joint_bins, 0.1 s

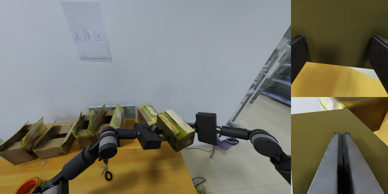R joints 123 -60 64 107 65 -55 -97, 545 -243 230, 56 74 -38, -39 -18 -90, 0. L joints -112 -102 149 -102 -21 57 -12, 481 -105 216, 28 -87 -41, -88 -40 26, 57. Torso joints 490. Base. Head 0 32. Camera 143 1 680, 85 0 -53, 0 -100 0

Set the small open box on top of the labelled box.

137 120 123 116 125 131 127 0 117 132 120 137 110 128 138 167 128 128 128 128 128 128
